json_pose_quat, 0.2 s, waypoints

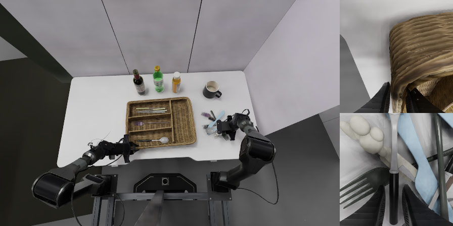R 272 -393 20, -2 0 -100, 100 -3 -2, 18. L 175 140 68, 15 -52 -84, 99 7 13, 17. Camera 29 -39 1012, 35 -1 -94, -2 -100 1
{"right": {"position": [0.272, -0.393, 0.020], "rotation": [0.006, -0.717, -0.697, 0.005], "gripper": 0.018}, "left": {"position": [0.175, 0.140, 0.068], "rotation": [0.246, 0.668, 0.687, -0.142], "gripper": 0.017}}

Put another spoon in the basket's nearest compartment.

{"right": {"rotation": [0.005, -0.717, -0.697, 0.005]}, "left": {"position": [0.175, 0.139, 0.068], "gripper": 0.008}}
